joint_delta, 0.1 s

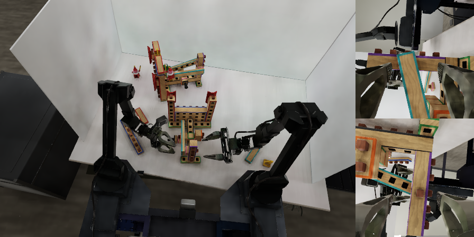R joints 4 14 68 88 68 0, 160 -72 135, -7 93 -37, -99 -12 -11, 66. L joints -7 40 46 -68 90 81, 156 71 118, -47 -88 -5, -5 8 -100, 64. Camera -197 31 996, 50 3 -87, 7 -100 1

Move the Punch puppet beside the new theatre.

R475467480461476486501 L514467492526475505501
